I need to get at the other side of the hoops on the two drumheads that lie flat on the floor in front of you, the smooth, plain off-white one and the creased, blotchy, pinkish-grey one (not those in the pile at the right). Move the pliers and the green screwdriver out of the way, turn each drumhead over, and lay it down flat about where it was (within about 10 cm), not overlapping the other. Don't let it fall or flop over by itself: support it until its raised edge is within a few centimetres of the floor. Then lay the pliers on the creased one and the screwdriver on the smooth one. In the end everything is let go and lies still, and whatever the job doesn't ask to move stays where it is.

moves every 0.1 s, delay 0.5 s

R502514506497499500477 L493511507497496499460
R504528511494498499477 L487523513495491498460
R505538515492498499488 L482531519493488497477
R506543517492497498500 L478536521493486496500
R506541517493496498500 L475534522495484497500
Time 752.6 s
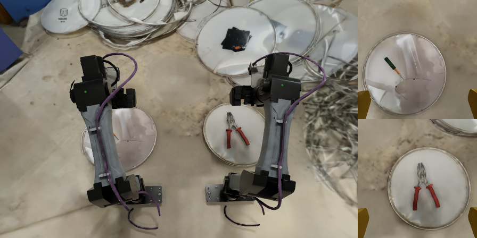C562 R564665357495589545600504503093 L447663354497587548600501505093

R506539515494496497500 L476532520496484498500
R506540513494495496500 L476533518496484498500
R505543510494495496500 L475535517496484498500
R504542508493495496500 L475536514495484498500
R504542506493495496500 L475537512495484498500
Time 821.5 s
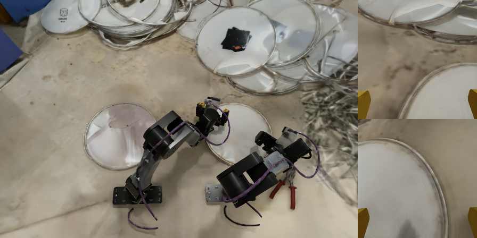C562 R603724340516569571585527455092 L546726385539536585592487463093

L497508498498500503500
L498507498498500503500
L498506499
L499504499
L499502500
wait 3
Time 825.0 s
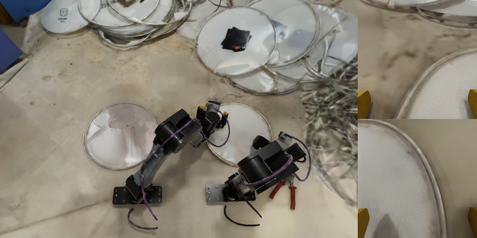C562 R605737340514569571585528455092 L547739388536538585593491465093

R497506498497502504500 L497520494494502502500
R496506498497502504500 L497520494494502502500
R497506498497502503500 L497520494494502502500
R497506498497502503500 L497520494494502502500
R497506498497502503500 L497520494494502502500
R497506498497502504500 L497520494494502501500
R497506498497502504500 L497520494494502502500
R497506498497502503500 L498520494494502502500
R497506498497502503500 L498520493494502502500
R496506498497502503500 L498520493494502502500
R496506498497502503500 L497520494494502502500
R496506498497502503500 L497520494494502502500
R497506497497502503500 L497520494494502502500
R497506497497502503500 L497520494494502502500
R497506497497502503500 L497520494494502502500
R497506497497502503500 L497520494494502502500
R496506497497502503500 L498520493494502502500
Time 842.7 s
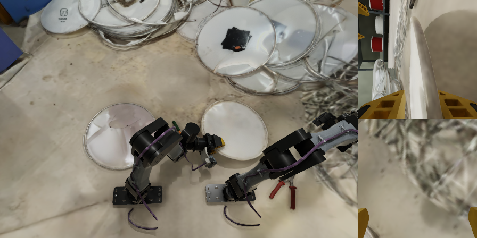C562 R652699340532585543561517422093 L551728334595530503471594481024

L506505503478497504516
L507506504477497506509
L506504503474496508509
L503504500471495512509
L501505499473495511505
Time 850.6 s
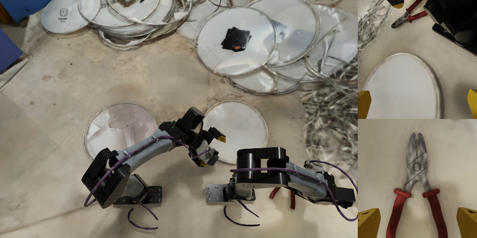C562 R618722293518592535588501453070 L539702319579558482446553435092

L504495504501499497500
L504496504
L503497503
L502498502
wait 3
R505503508
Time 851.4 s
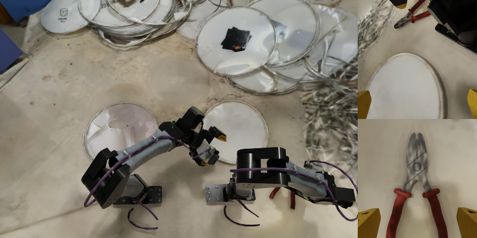C562 R618722293518592535588501453070 L540701320580557483447555435092

R510507516
R515511523
R519514525
R521517523499504500500
R523517522498506499500
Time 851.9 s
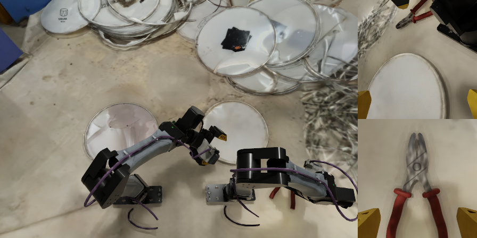C562 R618722293518592535588501453070 L540700320581557483448555435092

R520522512498506499500
R516527503497505498500
R513523497497505498500
R511521495497504498500
R512519494497503497500
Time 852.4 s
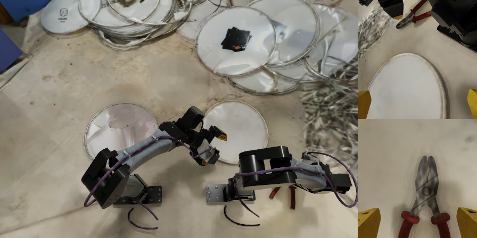C562 R620725304515591538590504456070 L540700320581557484448555435092

R510518494497503497500
R508518494497502498500
R509515494497502497500
R509515493497502498500
R508515492497502498500
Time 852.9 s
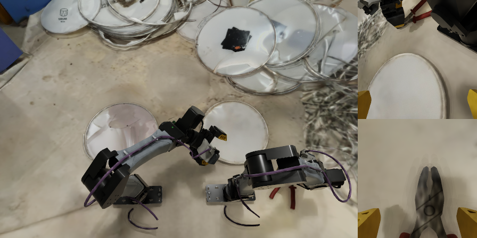C562 R621732307515591538589505454070 L540700320581557484448555435092

R508514492497502498500
R508512493497502498500
R507511493497501498500
R507511492497501498500
R506510493497501498500
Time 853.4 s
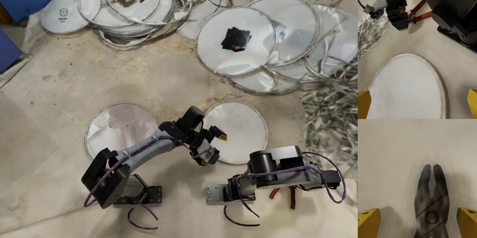C562 R621737307515591538589505454070 L540700320581556483448555435092

R506508493497501498500
R507506494497501498500
R507506494497501499500
R507506494497501499500
R507506495497501499500
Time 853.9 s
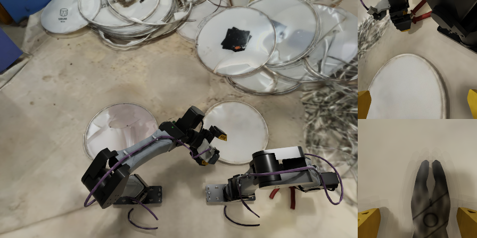C562 R621740306516591538588504453070 L540700320581556483448555435092

R507505495497501499500
R507505494497501499500
R507505494497501499500
R507505494497501499500
R507505494497501499500
R507505494497501499500
R507504495497501498500
R506503496
R504503497
R502503497
R501503498
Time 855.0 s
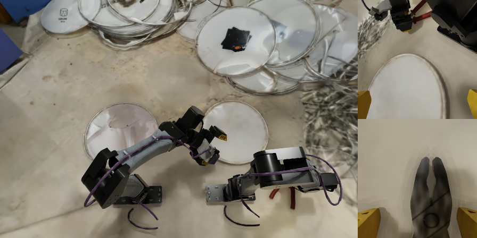C562 R621741305516591537588504453070 L540700320581556483448555435092

R500502498499501501460
R500502498499501501460
R499503498499501501460
R499503498499501501466
R499503498499500501467
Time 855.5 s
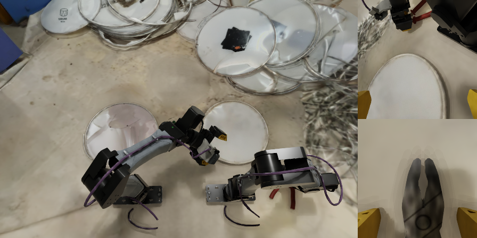C562 R623741305518591536588502453070 L541700320581556483448555435092

R498503498499500502467
R498503498
R498503498
R498503498
R499503498
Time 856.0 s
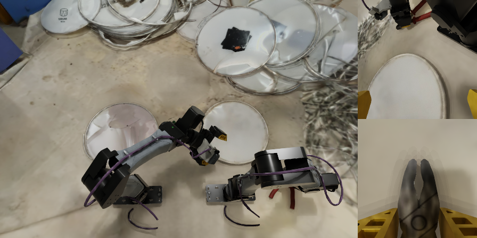C562 R623741305519591536588501453034 L541700320581556483448555435092

R499502498
R499502498
R499502498
R499502498
R500491499 L498495486500501501500
R500481499 L496489472500503502500
R501471499 L494485462500504502500
R506462511499497499490 L487483457501504503500
R510456521500494497490 L482487458500503505500
R511455529500493497490 L479494460499502507500
R507464539500491499490 L476499462499501508500
R504472543500491500490 L473501463499500508500
R503478546500491500490 L471502464499500508500
R503485532500495501490 L476509475499499508500
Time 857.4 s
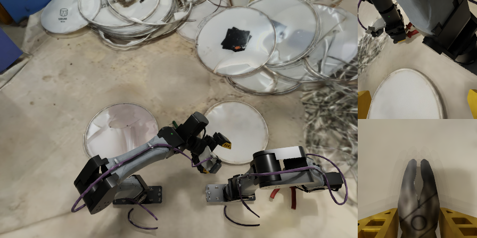C562 R624735306515593535589502454034 L541692307581554477444559441092

R502488532500496501490 L473513477499499509500
R500487536500495501490 L471516477499499510500
R501485545500493500490 L466512470500501509500
R501485537501494499490 L472512479500499508500
R499486535501495499490 L470514482500499508500
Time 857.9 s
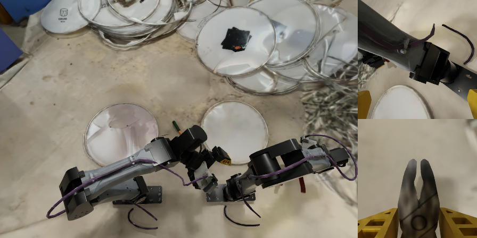C562 R625727322511593536595501470034 L536685291580553471440560446092

R496487536500495499490 L467517482500499509500
R495486545500494499490 L461516477500501508500
R496486537501495499490 L469515484501499507500
R494486536501496499490 L468518488501499508500
R492486536501496499490 L466520489501499508500
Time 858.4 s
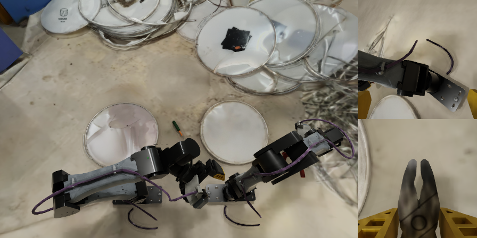C562 R624726334506593536598502479034 L529682281577554467437559449092

R489486543500494499490 L460522486501500508500
R491486536501495499490 L468521492501499508500
R489487535501495499490 L467520496501498507500
R486487535501496499490 L465523498501498507500
R484487541501495499490 L458523495501500506500
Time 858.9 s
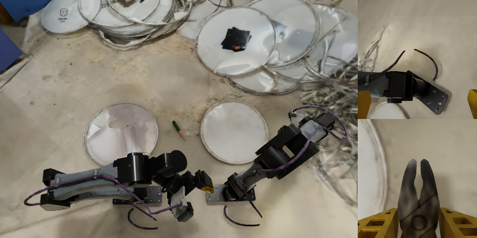C562 R621725347502594535599502488034 L519681271575554462434559453092

R485487535502495499490 L467523498502499506500
R484486533502496499490 L483522505502496507500
R482487533501496499490 L497522511503492508500
R479486539501495499490 L500520512503492506500
R482487534502496499490 L500517509503494505500
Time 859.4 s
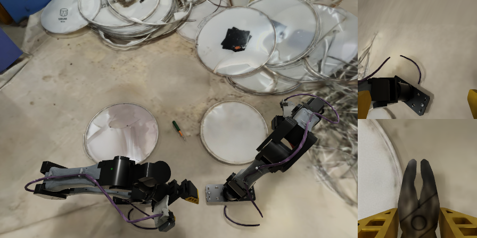C562 R614724361498594534600502500034 L504681263572552454430558458092

R480487532502496499490 L500517509503494504500
R478487531502496499490 L500516508503495504500
R474487537502495499490 L500516508503495504500
R478487531502496499490 L500516508503495503500
R476487530502496499490 L500516508503495503500
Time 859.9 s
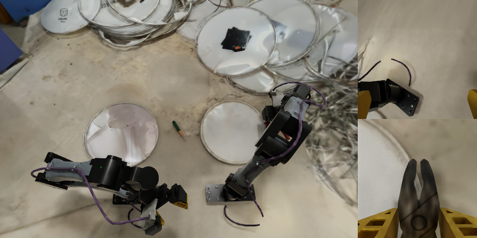C562 R606723372495594533600503509034 L500683262569554452428556459092

R474487529502497499490 L500516508503495503500
R470487533502496499490 L500515507503496503500
R474487527502496499490 L500514507503496503500
R472487526502496499490 L499511506503496502500
R471488525502496499490 L499508506502497501500
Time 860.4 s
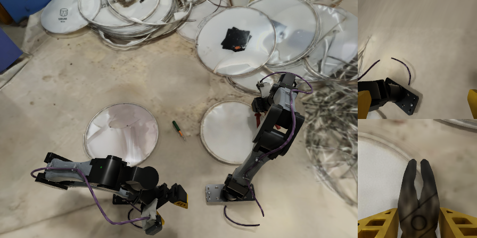C562 R596723382491594533598503518034 L500683262569554453428556458092

R466488529502496499490 L499508506502497501500
R472487525503497499490 L499508504502498501500
R469487523503497500490 L498508503
R468487523503497500490 L498508503
R463487526503496499490 L498508503
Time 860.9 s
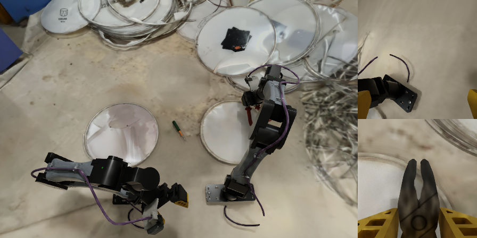C562 R586723391489594531597503525034 L500685263569556455428555458092

R469488522503496499490 L498508503
R466487520502496500490 L498508503
R466488519502497500490 L498508503
R460487522503496500490 L498508503
R467488517503497500490 L498508503
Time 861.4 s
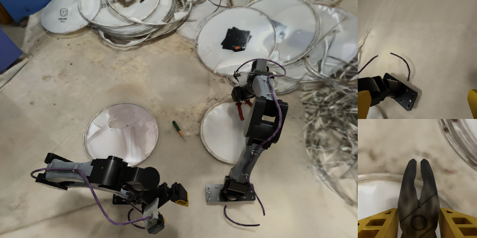C562 R574723398487594530595502533034 L500685263570556456429555457092

R464488516503496500490 L498508503
R463488516503497500490 L498508503
R458487518503496500490 L498508503
R465487515503497500490 L499506503
R463487512503497500490 L499505503
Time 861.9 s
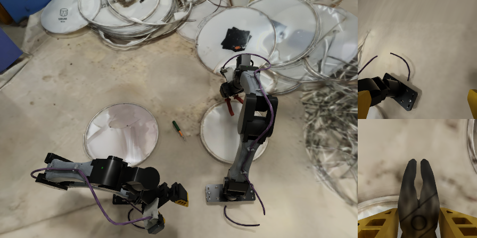C562 R560723403485594529591502541034 L500685263570556456429555457092

R462488511502497500490 L499505503
R456488512503496500490 L499505503
R464488511503497500490 L499505503
R461488508503497501490 L499505502
R460488508503497501490 L499504502
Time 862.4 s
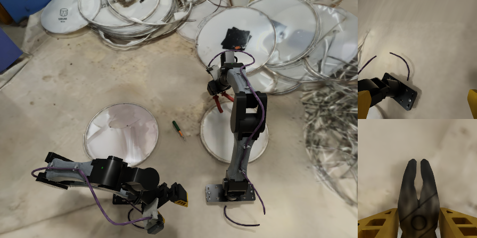C562 R546723407482594528588502548034 L500686263570556456428555457092

R455488509503496501490 L500505503
R463487508503497501490 L500505503
R461487505503497501490 L500505503
R460488503503497501490 L499504502
R454488503503497501490 L499504502
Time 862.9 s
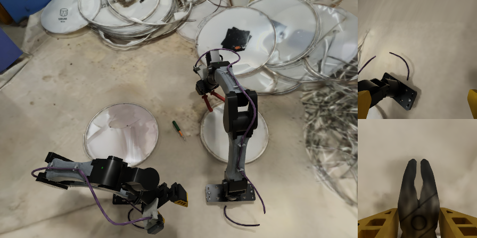C562 R531724408480594526584502554034 L500686263570557456428555457092

R462488503503497501490 L499504502
R460488501503497501490 L499505502
R460488500503497501490 L499504502
R455488500504497501490 L499504502
R463488500504498501490 L500505503
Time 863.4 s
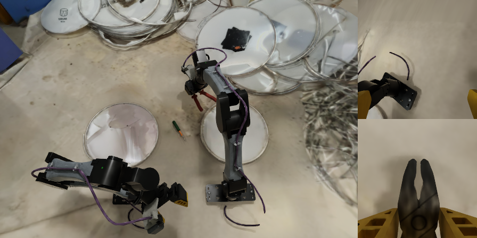C562 R518724408478594525580502560034 L500686264570557456428555457092

R460488497503497501490 L500504503
R459488497504497501490 L499505502
R455488497504497501490 L499504501
R463488497504498501490 L499505502
R461487495504497502490 L499504502
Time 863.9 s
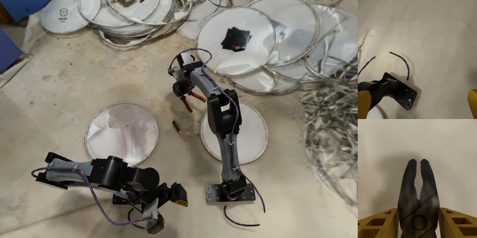C562 R503725406476594524576502565034 L500686264570557456428555457092

R461488493503498502490 L499504502
R455488492504497502490 L499504502
R463487495504498502490 L499504502
R461488491503497502490 L499505502
R460488490503497502490 L499504502
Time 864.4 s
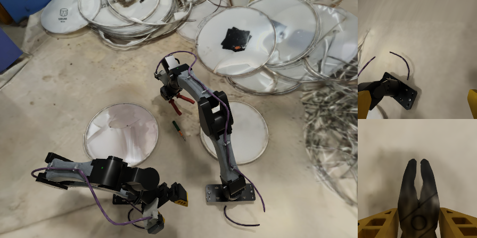C562 R488726401475594522570502571034 L500686264570557456429555457092

R456488487503497502490 L499504502
R464488489503498501490 L499504502
R463488486503498502490 L499504502
R462488485503498502490 L499504502
R459488484504497502490 L499504501
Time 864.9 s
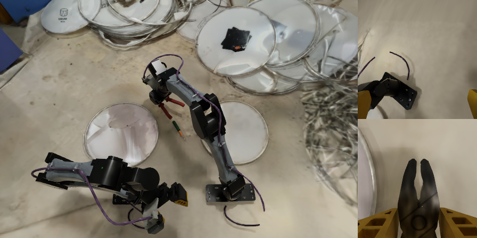C562 R476726397473594521566503575034 L500686264570557456429555457092

R465488488504498502490 L499504502
R464488484503497502490 L499504502
R464488482503498502490 L499504502
R460488480503497503490 L499504502
R467488484503498503490 L499504502
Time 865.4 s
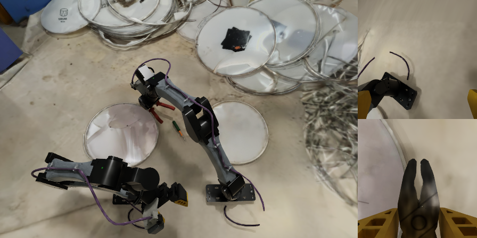C562 R464727390472594519561502579034 L500686264570557456428555457092

R465488481503498503490 L499504502
R465489479503498503490 L499504502
R461488476503497503490 L499504502
R468488481503498503490 L499504501
R467489478503498503490 L499504501
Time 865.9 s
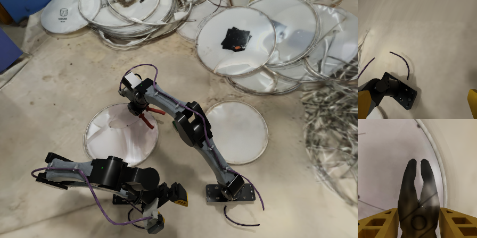C562 R452728382470594517555502583034 L500686264570557456428555457092

R467490477503498503490 L499504502
R468491478503498503490 L500504502
R467496477503498503490 L500504502
R470499478503498503490 L500504502
R474499484503499504490 L500504502
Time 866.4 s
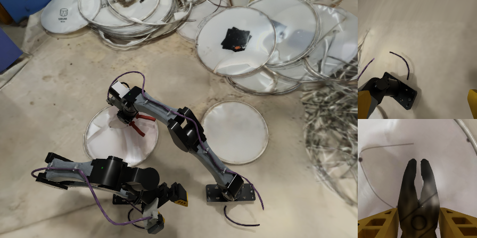C562 R441729372469594515550503587034 L500686264570557456428555457092

R479500492504500505490 L500504502
R482501498505501505490 L500504502
R485503500505502505490 L500504502
R487501500504502504490 L500504502
R487501498503501504490 L500504502
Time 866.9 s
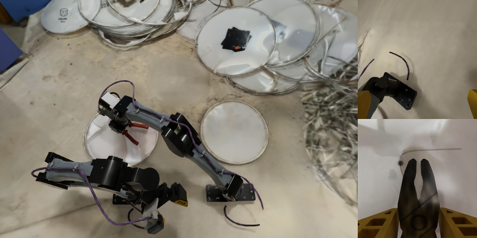C562 R433733362469594512545503589034 L500686264570557456428555457092

R486500499504501505490 L499504502
R487500498503501505490 L499503502
R487500498503501504490
R487501498503501504490
R488503498503501504490
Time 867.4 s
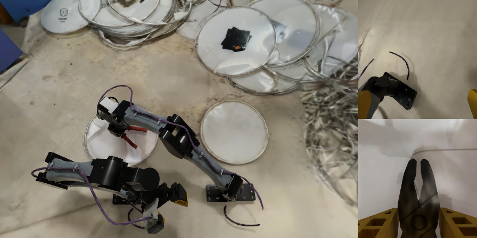C562 R432737360469594513545503590034 L500686264570557457428555457092

R488505497503501504490
R489505497502501503490
R489505497502500503490
R489505497502500503490
R490505497502500503490
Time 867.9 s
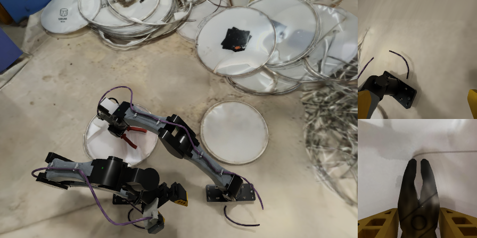C562 R431738360468594514545502589034 L500687264570557457429555457092

R490505496502500503490
R490505496501500503490
R490505496501500503490
R490505496501500503490
R490505496501500503490
